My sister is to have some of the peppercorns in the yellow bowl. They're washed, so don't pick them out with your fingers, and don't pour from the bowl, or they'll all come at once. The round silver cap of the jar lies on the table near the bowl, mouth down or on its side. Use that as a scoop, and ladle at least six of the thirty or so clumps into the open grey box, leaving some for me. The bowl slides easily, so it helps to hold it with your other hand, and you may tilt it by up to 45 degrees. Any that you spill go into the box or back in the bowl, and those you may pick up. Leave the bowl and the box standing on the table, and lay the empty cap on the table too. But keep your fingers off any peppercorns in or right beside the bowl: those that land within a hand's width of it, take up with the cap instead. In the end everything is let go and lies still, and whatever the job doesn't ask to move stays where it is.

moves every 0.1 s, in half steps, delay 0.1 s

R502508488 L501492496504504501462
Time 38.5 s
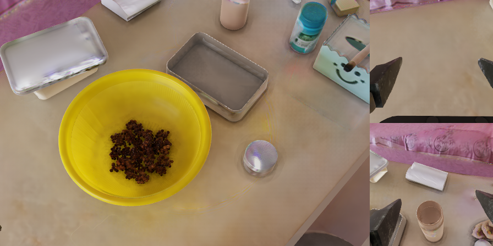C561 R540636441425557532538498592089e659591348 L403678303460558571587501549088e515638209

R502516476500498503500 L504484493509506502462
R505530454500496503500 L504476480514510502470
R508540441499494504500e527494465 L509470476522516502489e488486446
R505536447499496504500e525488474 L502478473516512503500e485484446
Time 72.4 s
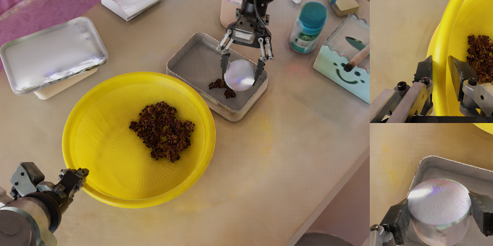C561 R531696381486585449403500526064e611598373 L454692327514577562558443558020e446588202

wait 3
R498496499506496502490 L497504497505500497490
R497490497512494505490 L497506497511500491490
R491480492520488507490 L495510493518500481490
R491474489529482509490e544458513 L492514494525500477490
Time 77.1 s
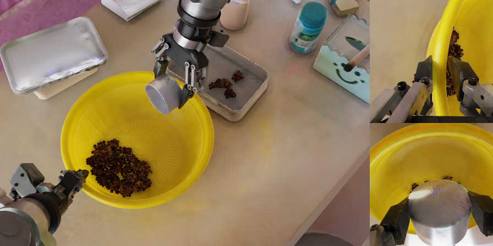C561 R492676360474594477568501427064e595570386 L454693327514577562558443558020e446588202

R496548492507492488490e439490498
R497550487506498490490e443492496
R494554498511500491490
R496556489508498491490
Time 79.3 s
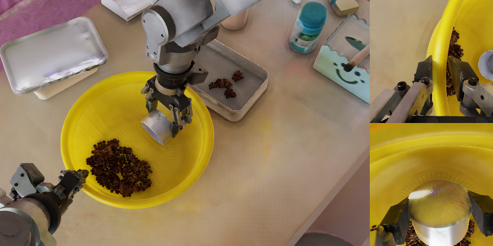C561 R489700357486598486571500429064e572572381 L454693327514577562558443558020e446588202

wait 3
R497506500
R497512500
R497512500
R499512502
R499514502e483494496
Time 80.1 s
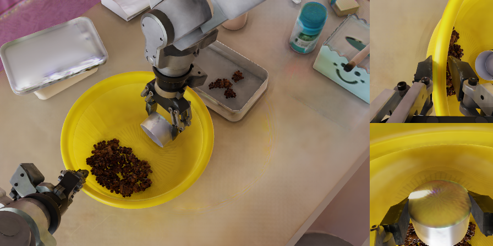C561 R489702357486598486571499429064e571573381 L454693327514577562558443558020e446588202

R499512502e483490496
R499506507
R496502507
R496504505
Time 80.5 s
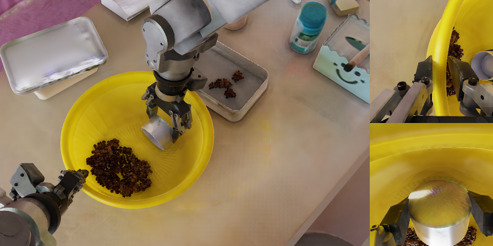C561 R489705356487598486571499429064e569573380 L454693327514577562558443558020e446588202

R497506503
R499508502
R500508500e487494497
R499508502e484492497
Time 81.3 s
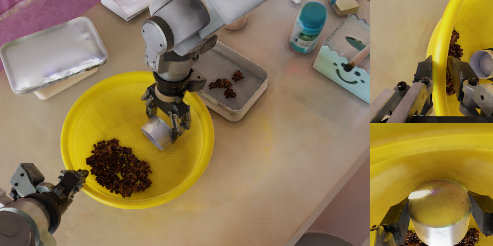C561 R489706357486598485570499429064e567572380 L454693327514577562558443558020e446588202

R502496501
R502496501
R500496503
R497494503
R488496495500498503490
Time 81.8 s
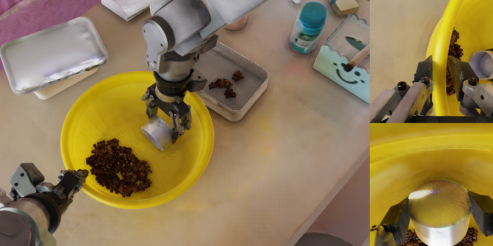C561 R489705356486598485570499429064e567572380 L454693327514577562558443558020e446588202

R479498485498498506490
R471500473494498508490
R469504466491500508490
R472506471494500508490
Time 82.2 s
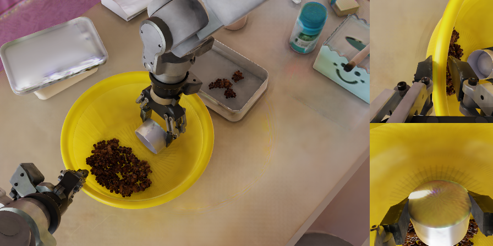C561 R485705353483597483571500429064e567572379 L454693327514577562558443558020e446588202

R475504474496500505490e481504492
R478502476e476500491
R477500481
R476500485499500502490
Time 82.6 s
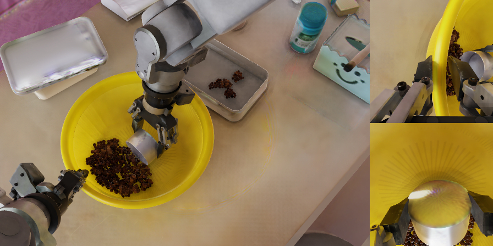C561 R480706348480596480571500429064e563574378 L454693327514577562558443558020e446588202

R476500482
R478502479
R478502476
R478502476
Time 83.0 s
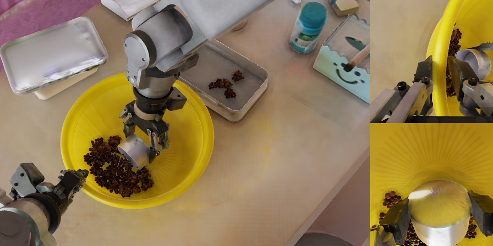C561 R476706344480596479571499429064e560575376 L454693327514577562558443558020e446588202

R477502478499500502490
R478500479
R481500482
R483500480
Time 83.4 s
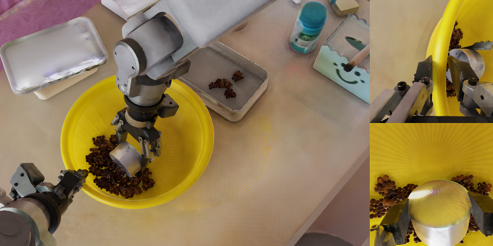C561 R472706341479596479571499429064e557576374 L454693327514577562558443558020e446588202

R483500480
R484498481499500502490
R487498481497500503490 L500498500
R489496483496500505490
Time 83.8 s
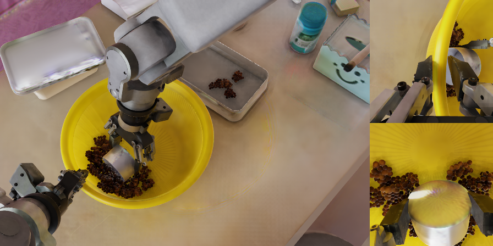C561 R470705339479595479570500429064e556577373 L453693327514577562558443558020e446588202

R487494481495498506490 L502496501499500502490
R490492484493498505490 L503492503497500503490
R490492487492500506490 L504490501
R487486484489500509490 L506484502496500505490
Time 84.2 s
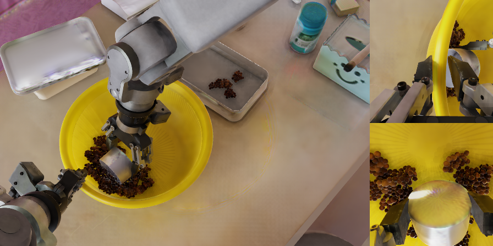C561 R468704337476594476571500429064e557577374 L453692327512578561559445559020e446588202

R489482483487500512490 L507480504494500508490
R489478485487500512490 L511474509494502508490
R490478487487500512490 L512474507492502506490
R489474485486500514490 L512472510491502508490
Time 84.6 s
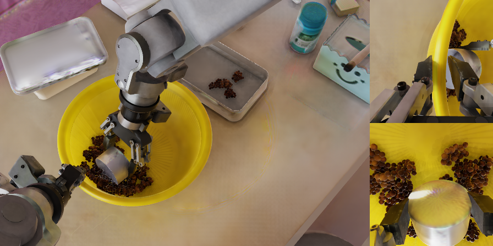C561 R466701335468589468571500429064e562578376 L453688326507583556561452563020e445586203

R492474485484500516490 L515470513492502509490
R494472485483500517490 L518468513491502511490
R494470485480500517490 L520466514489502509490
R496468486479500519490 L521464518488504511490
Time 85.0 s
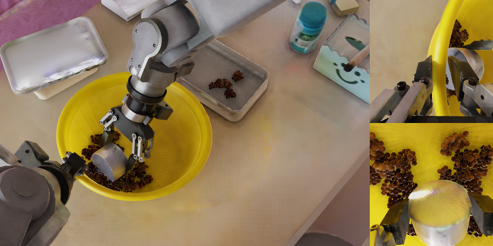C561 R465696335459581459571500429064e568579378 L453683327500587548564463567020e444585207

R496468489479500519490 L521464518490504512490
R499470492479498519490 L526464519490504512490
R499468492478498520490 L527464520487502512490
R500466494474500525490 L529462524486502514490
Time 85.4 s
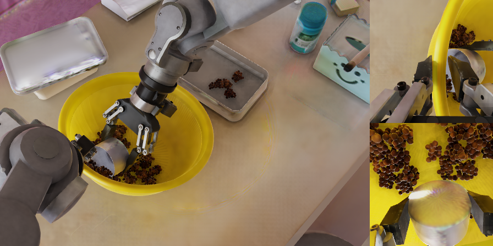C561 R465690334449569448571500430064e576582379 L455677329491592539568477570020e442585215

R501462496471502528490 L531460526484504516490
R504462498470500530490 L532460527484504516490
R503460500470500530490 L534462528484504516490
R500470500471500528490 L528472523488502514490
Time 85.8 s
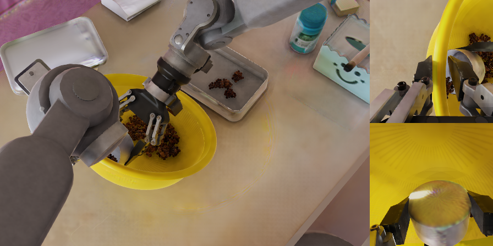C561 R467683335438546437571500430064e582588378 L459669333479594527570495571020e441585228

R497478497471500528490 L523482519492502509490
R495492496478500520490 L512500505498502499490
R497500497484502516490e503556466 L503512497505502494490e492482488
R506506508489502504490e514540478 L490530484513500485490e489486444
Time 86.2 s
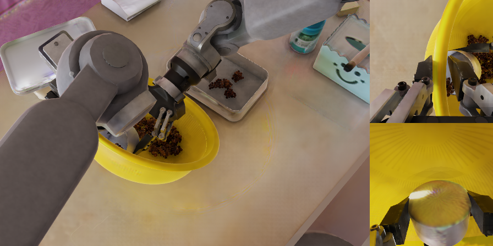C561 R468681336433528431571499430064e584596374 L461667335477594526571498571020e442584234

R518512523491506492490 L485540474517500480490
R523500535490508484490 L477544468517498480490
R532490537488508477490 L481542473518500481490
R530474533502502491490 L484544476518500481490
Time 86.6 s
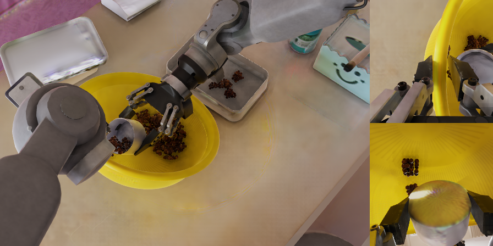C561 R473682341432528432567486427064e589599373 L458675332491591540569476568020e441583218

R525464529516494509490e546478517 L481542476515498482490
R519466521523490519490e539488509 L484536481512498486490
R509466518522492526490 L486532486509498489490
R509466511514492527490 L488536487510500488490
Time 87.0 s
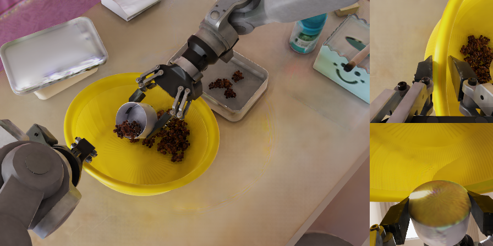C561 R477676345433531433572504431064e595595376 L456681330501587550566462565020e443583208

R509464508507494526490 L487540484512500486490
R506480508503496515490e519522487 L486530486508498491490
R505488507495500503490e519528484 L490528487505498494490e511514483
R499480507484506500490 L491528489505498494490
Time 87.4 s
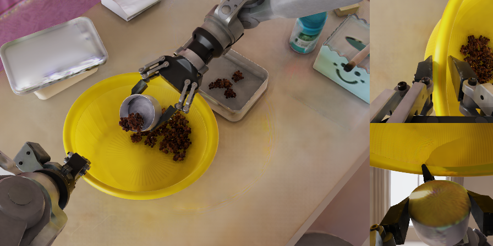C561 R479670346432524430573514433064e598596375 L455686329508582557563452561020e444585204

R497480503486504498490 L492528488505498491490
R502488501488502498490 L492524488505500494490
R500486503490502499490e510520485 L493522489504500495490
R500494500e511524483 L495518491
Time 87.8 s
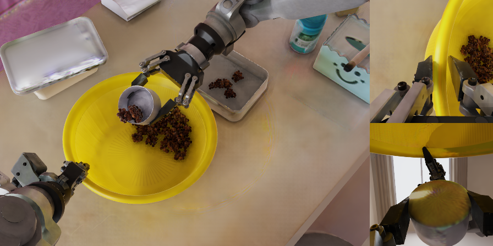C561 R479667347431519430572508431064e599599374 L454689328512579560560446559020e445587203

R497492500491504498490 L495518491500500497490
R498488499488502495490 L496520492503500497490
R500490497488502495490 L496520492503498497490
R497496500494502498490e503514490 L496516492
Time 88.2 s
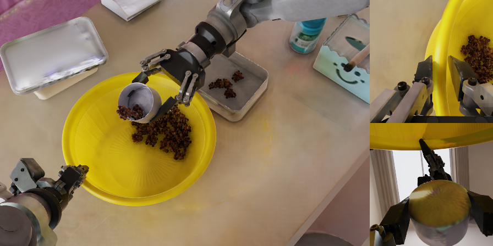C561 R479665347430516430571501430064e601601372 L454691328513577563559443558020e446587202

Re503512490 L498510493
L498508493
L498508493
L498508493
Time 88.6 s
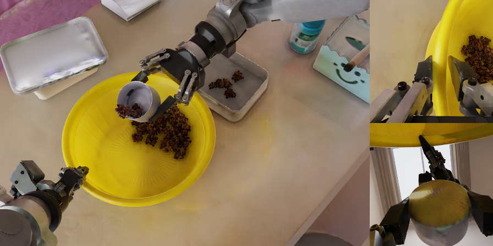C561 R479665347430515430571500429064e601603371 L454692328513577563558442558020e446588202

L498508493
L500506494
L498504496
L500504497
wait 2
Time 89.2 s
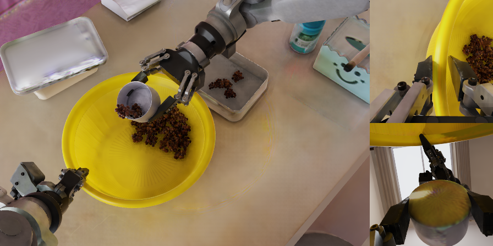C561 R478665347430515430571500429064e602603371 L454692327513577563558443558020e446588202

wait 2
R503500503
R506500505500502500490
R509500511500508500490
R516500516501512498490
R526500522501516498490e562500492
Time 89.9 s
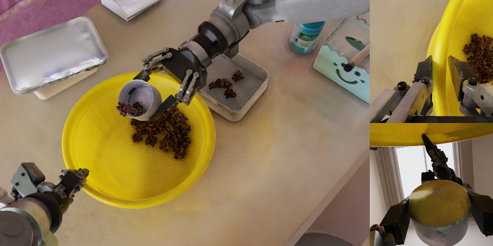C561 R480665349427516433567499426064e606602371 L454693327513577562558443558020e446588202

R532498527501520498490e573498488
R542496538500530497490
R551498542501534496490
R559500545501536496490
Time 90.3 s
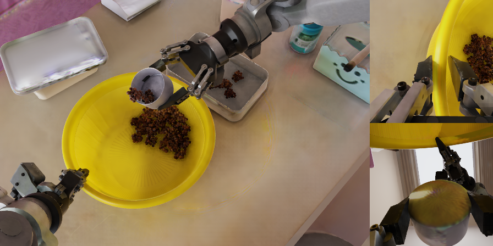C561 R487665357415518450551499414064e620600369 L454693327513577562558443558020e446588202

R559500545501536496490
R539498522500520497490e559486482
R539496522500522500490e555486478
R543492542500534500490
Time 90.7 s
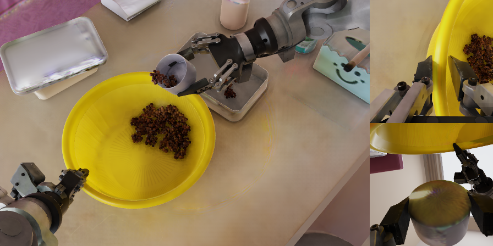C561 R494665365407519469532499405064e634594367 L454693327513577562558443558020e446588202

R542502525500522497490
R538500524500522497490
R541494542500534500490
R539498525500522500490e538486480
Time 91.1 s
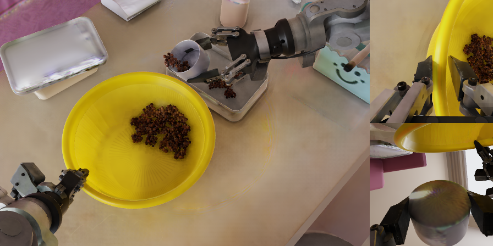C561 R503665374403521490510500401064e643590364 L454693327513577562558443558020e446588202

R540506521500522500490e535494477
R543508542500534500490
R552528538500538500490
R547538534500538500490
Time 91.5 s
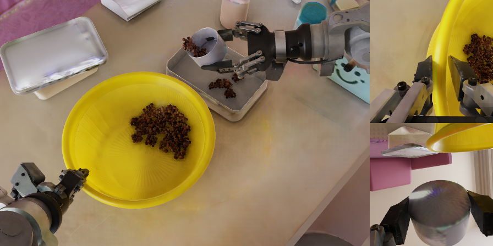C561 R512667382403521512488501401064e649590360 L454693327513577562558443558020e446588202

R541552526499538502490
R532558521497538503490e509562445
R519542508497522500490e510552451
R520542514499526502490
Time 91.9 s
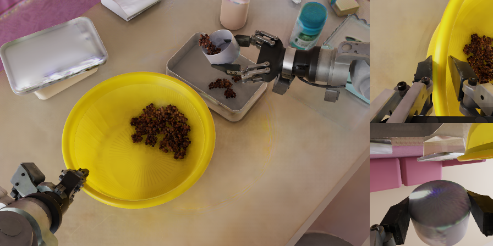C561 R518677386408521533466500406064e650597353 L454693327513577562558443558020e446588202

R525550529502536504490
R515544507497524503490
R513538503495518496490e500536456
R516536519496522492490e502534454
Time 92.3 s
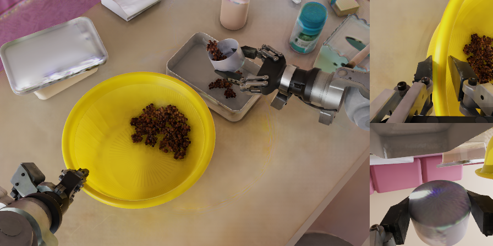C561 R521685391415520549450500414064e650605345 L454693327513577562558443558020e446588202

R516534509487518484490
R510524501481508473490
R499510502480500470490
R494510500479498472490
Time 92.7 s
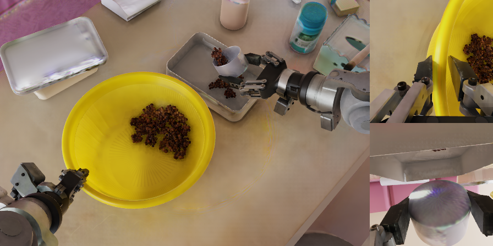C561 R525694391426542552443500418064e651605344 L454693327513577562558443558020e446588202

R492512504479500472490
R489512504480500470490
R485504506479500472490
R484498510479500475490
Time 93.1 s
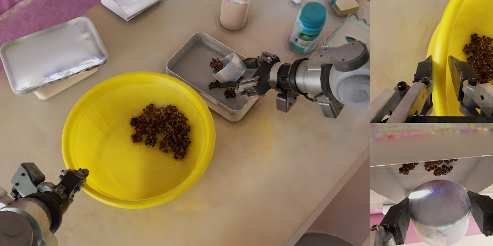C561 R525700389439567542442499418064e649602349 L454693327513577562558443558020e446588202

R478492513477504484490
R477492512472508490490
R475490508470512496490
R477488509469516500490
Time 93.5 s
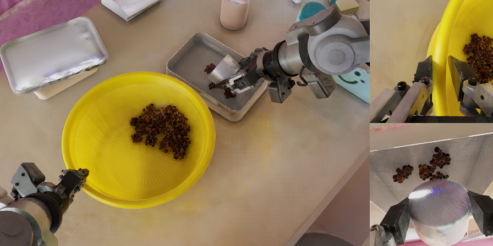C561 R523701389448580529438488422064e644603353 L454693327513577562558443558020e446588202

R478490508467518501490
R480492512469518500490
R480492515469520497490
R480490515467520496490
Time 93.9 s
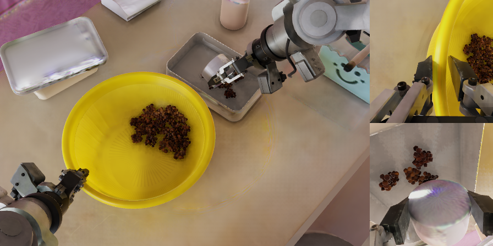C561 R520701388452587514428471437064e639606354 L454693327513577562558443558020e446588202

R484490510469520497490e466492531
R494490508470522496490e472480539
R512494505472520490490
R513494500471520488490
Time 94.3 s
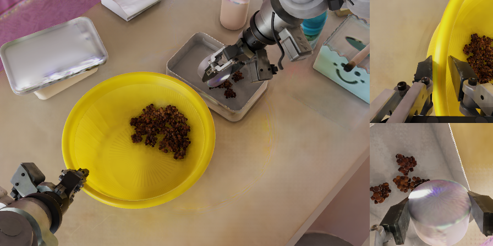C561 R519700387457590499419461457064e634606358 L454693327513577562558443558020e446588202

R511492496471520488490
R510488498471520488490e477476533
R510488501472520487490e478470539
R521492510474520484490
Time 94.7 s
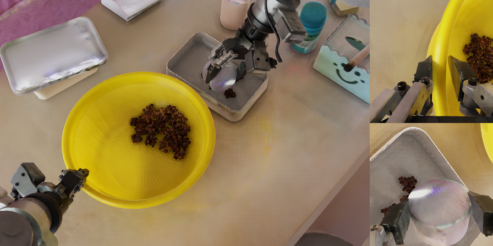C561 R522699384464592483410461478064e629605362 L454693327513577562558443558020e446588202

R517494504473522482490
R516496500473522482490
R511494499474520481490e468490523
R516494500474520481490e467486524
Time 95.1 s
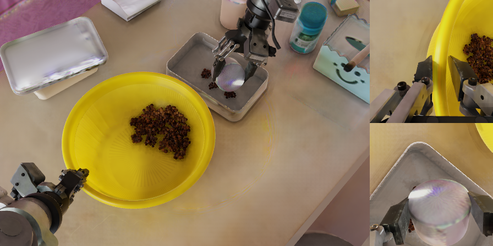C561 R526698382473591468404471500064e624603366 L454693327513577562558443558020e446588202

R516494506477518481490
R516496506481518482490
R509496502486514486490
R509494502484514484490e471482522
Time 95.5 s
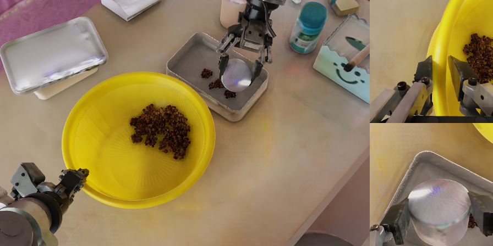C561 R529697382479588458402484515064e618601369 L454693327513577562558443558020e446588202

R510492501480516480490e463476526
R512494510489510483490
R505496509492508488490
R502496501491508489490
